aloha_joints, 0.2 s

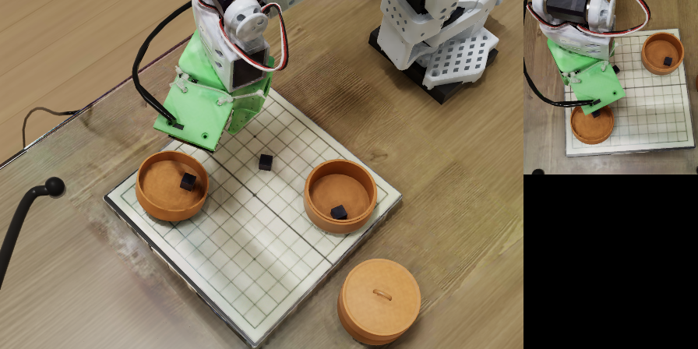R joints 12 10 1 75 -49, 219 -55 65, 7 -2 -100, -43 90 -5, 25. Camera 396 202 567, -30 -34 -89, -75 66 0
[0.216, 0.171, 0.016, 1.318, -0.856, 0.22]

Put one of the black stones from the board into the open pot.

[0.260, 0.236, -0.054, 1.353, -0.822, 0.21]
